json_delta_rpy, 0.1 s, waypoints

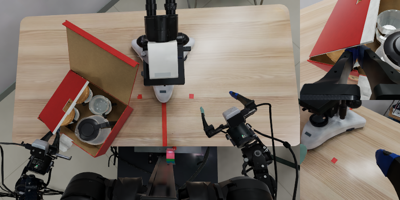R 240 -167 202, 81 43 -39, 51 -85 11, 100. L 149 376 171, 90 -21 -38, -30 -94 -19, 0. Camera 143 -4 926, 14 7 -99, 1 -100 -7

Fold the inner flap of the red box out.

{"left": {"position": {"x": 34.5, "y": 50.4, "z": 45.0}, "rotation": {"roll": 3.7, "pitch": -1.7, "yaw": 3.0}}}
